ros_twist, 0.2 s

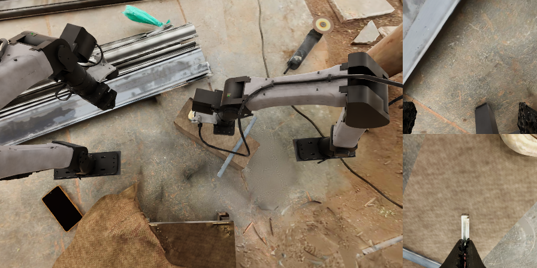R 100 -48 150, -2 -1 -100, 99 -16 -2, 4. L 197 340 217, -1 -2 -100, -56 -83 2, 83. Camera -88 65 828, 24 -6 -97, -8 -100 4

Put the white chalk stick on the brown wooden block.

right_twist: {linear: {x: -0.011, y: 0.006, z: -0.034}, angular: {x: 0.00, y: 0.00, z: 0.00}}
right_gripper: {position: 0.000}
left_twist: {linear: {x: 0.000, y: 0.000, z: 0.000}, angular: {x: 0.00, y: 0.00, z: 0.00}}
left_gripper: {position: 0.085}
